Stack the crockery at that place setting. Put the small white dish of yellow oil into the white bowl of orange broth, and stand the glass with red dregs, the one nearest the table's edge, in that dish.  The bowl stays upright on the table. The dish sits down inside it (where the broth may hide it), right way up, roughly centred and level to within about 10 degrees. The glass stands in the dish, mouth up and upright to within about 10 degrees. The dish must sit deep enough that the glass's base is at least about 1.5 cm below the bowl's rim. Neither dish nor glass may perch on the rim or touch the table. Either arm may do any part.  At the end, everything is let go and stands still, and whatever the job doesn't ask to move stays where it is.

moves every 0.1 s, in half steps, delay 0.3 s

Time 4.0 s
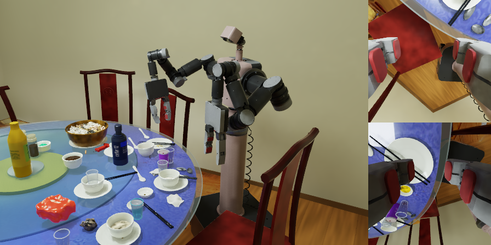C521 R471678745519596481584494554065e484611802 L539672598499600500464499593106e570619586

R498498470499514497500
R498498470499516497500
R499496468498516499500
R498498470498516499500
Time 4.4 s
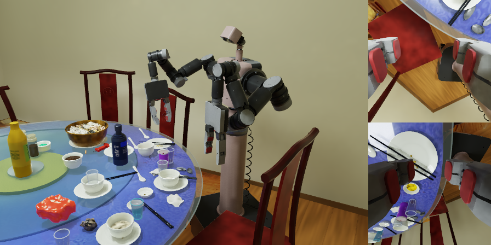C521 R471678739518596478590492542065e485612799 L539672598499600500464499593106e570619586

R500498470499516497500
R500498470499514497500
R500498470499514497500
R498496470499516497500
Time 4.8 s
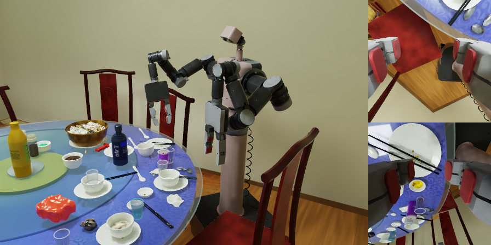C521 R471679734518595476595490531065e486612797 L539672598499600500464499593106e570619586

R498496470498516499500
R499498468498516499500
R501498468499514497500
R500498470499514497500
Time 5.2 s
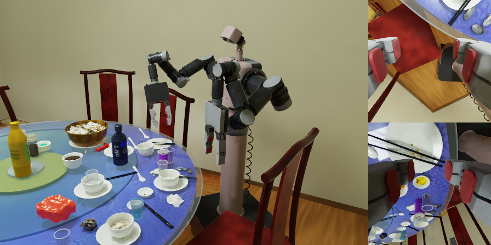C521 R471679727517595473598487517065e487612794 L539672598499600500464499593106e570619586

R500498470498516499500
R500498470498516499500
R500498470499516497500
R498496470499514497500
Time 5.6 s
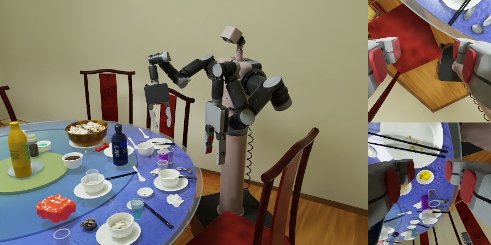C521 R471679722516594470599484505065e488612792 L539672598499600500464499593106e570619586

R499496468498514499500
R500496470500516500500
R501498468499516497500
R501498468499516497500
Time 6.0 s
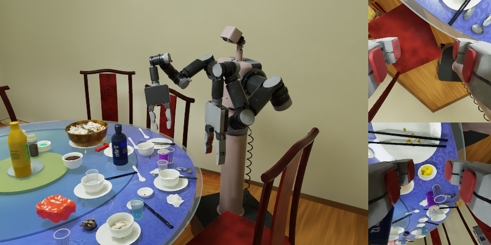C521 R472680715515593467598481490065e489613789 L539672598499600500464499593106e570619586

R500500470498516499500
R500502470498516499500
R499504472499518497500e501500498
R500502477498514499500e497498503
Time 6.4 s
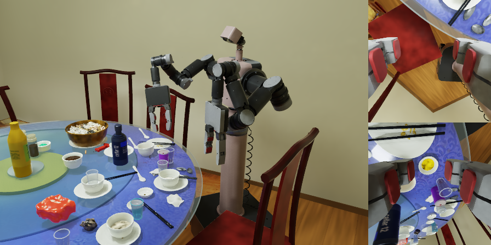C521 R472680709512593465595479477065e491614786 L539672598499600500464499593106e570619586

R499506485500512500500
R499508485499512497500
R499508485498512499500
R499506485498512499500
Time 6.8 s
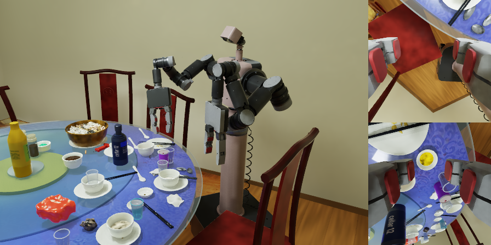C521 R472682704510592463590476465065e491615786 L539672598499600500464499593106e570619586

R501504485498510499500
R499502491
R498502493499504502500
R499504491500506500500e495498507
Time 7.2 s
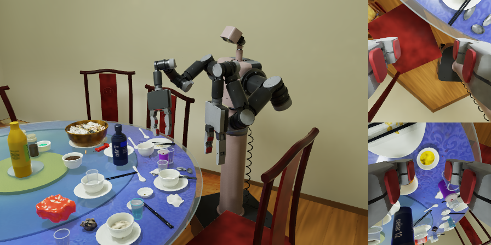C521 R472684702508592462585474455065e492618785 L539672598499600500464499593106e570619586

R501504492500506500500e493498508
R498504495499504502500
R498502493497504501500
R498502493500504500500
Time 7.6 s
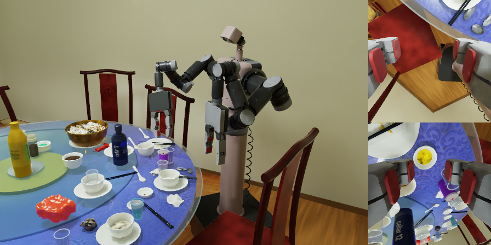C521 R473686700508592461583472451065e492620786 L539672598499600500464499593106e570619586

R498502493500504500500
R499502496
R498498493499502502500
R498500493
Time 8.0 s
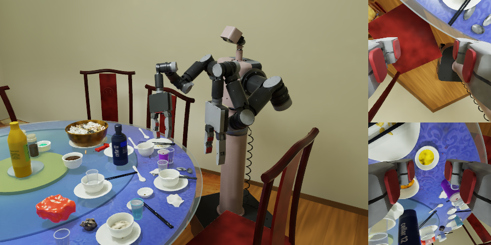C521 R472688700506592461580472447065e492621786 L539672598499600500464499593106e570619586

R499500496499502502500e495498509
R499498496e492498510
R497496497
R498498495497502501500
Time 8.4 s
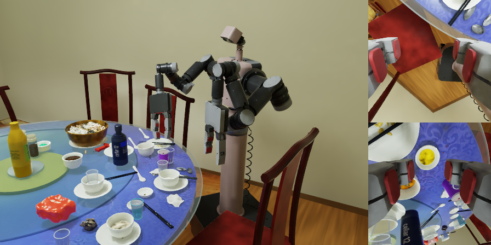C521 R473689699506592460578471445065e492622786 L539672598499600500464499593106e570619586

R498500493
R498500495499502502500
R498498495
R500498494499502502500
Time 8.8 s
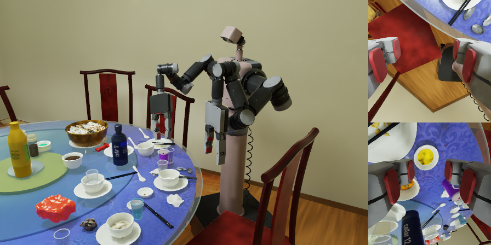C521 R473689699505591460577471443065e492622787 L539672598499600500464499593106e570619586

R500500494
R499500496500500500500
R498496495
R497496497
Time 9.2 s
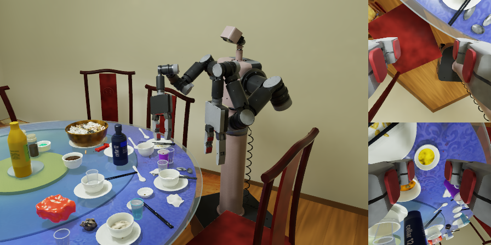C521 R472690699504592460575471441065e492623787 L539672598499600500464499593106e570619586

R499494497
R499494496
R498494495
hold
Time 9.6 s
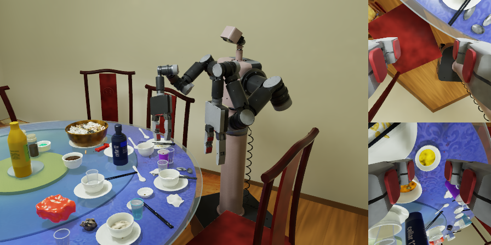C521 R472691699505592461574471440065e492623787 L539672598499600500464499593106e570619586

hold
hold
R502510494499500502460
R503520491501500503460
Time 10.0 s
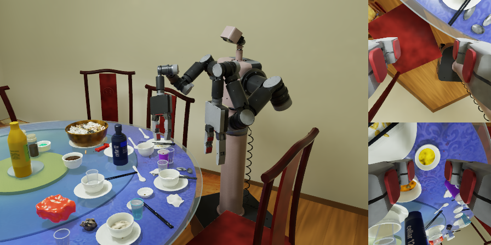C521 R472691699504592460575471440065e492623787 L539672598499600500464499593106e570619586

R504524489502500501489
R503520491501500498487
R503518492
R503516492502500501500
R503514492
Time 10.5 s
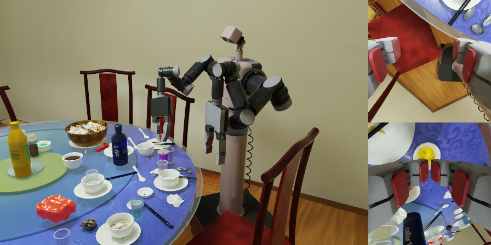C521 R472694696503592460575472441013e493624786 L539672598499600500464499593106e570619586

R503514492
R502514494
R502512494e497494501
R502510494e496492501
